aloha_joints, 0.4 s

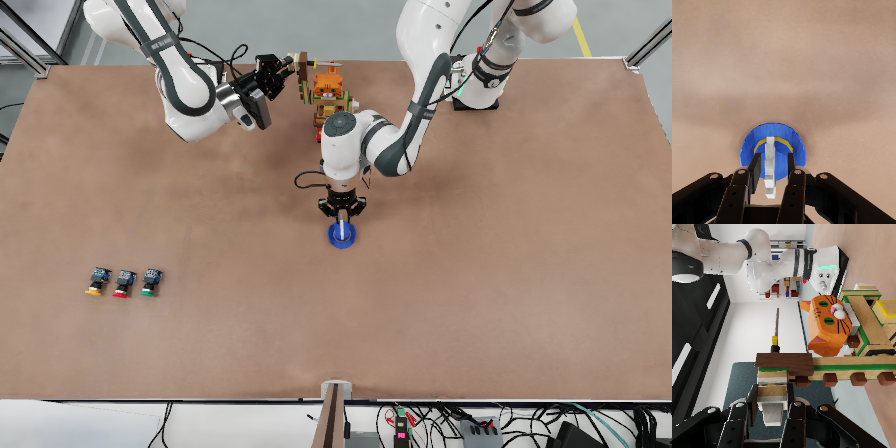R joints 30 -2 2 -153 81 88 -62, 132 -118 286, -65 76 -4, 2 -3 -100, 31. L joints -62 40 16 -100 5 147 125, 504 29 64, 25 2 -97, -3 100 2, 30. Camera 826 28 928, -33 -2 -94, 0 100 -2
[-1.090, 0.693, 0.272, -1.744, 0.079, 2.570, 2.179, 0.34, 0.517, -0.030, 0.035, -2.676, 1.419, 1.530, -1.086, 0.35]

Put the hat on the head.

[-1.089, 0.725, 0.273, -1.719, 0.075, 2.584, 2.159, 0.00, 0.517, -0.030, 0.035, -2.676, 1.419, 1.530, -1.087, 0.00]
